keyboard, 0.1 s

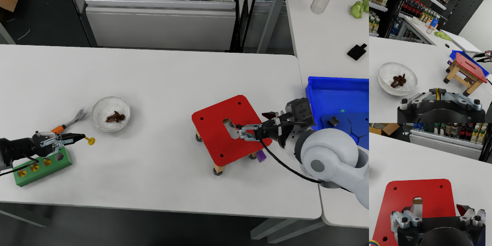R 177 728 380, -31 74 60, 91 5 41, 87. L -280 747 340, 85 36 39, 53 -52 -66, 5. Camera 896, 0 89 45, 100 0 0

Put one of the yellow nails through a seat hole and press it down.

R> a13 r4 s3 j4 x9 L> d11 r5 w1 k2 q1 l3 x5
